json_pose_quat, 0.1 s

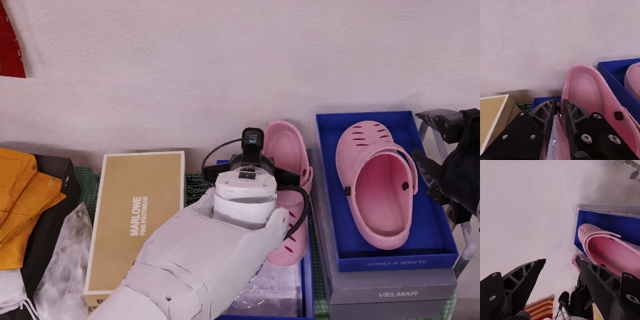R 650 -194 317, 88 29 -37, -36 -7 -93, 60. L 747 18 142, 81 -8 -58, -10 -100 0, 15. Camera 177 40 861, 62 0 -78, 1 -100 0
{"right": {"position": [0.650, -0.194, 0.317], "rotation": [0.463, -0.659, 0.499, -0.320], "gripper": 0.060}, "left": {"position": [0.747, 0.018, 0.142], "rotation": [0.021, 0.887, -0.045, 0.459], "gripper": 0.015}}

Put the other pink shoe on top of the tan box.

{"right": {"rotation": [0.464, -0.658, 0.499, -0.321]}, "left": {"position": [0.734, 0.032, 0.187], "rotation": [0.017, 0.907, -0.033, 0.419], "gripper": 0.000}}
